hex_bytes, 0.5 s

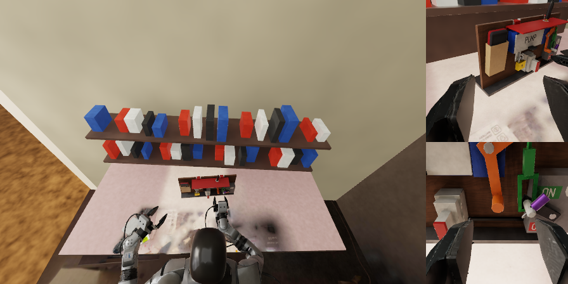R 70 941 438, -9 10 99, 100 -1 9, 54. L -238 841 315, 55 4 83, 83 -1 -55, 59. Camera 1021, 2 72 70, 100 -3 0

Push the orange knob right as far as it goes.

8E4A0261C9578998123F58008008008008008003EF
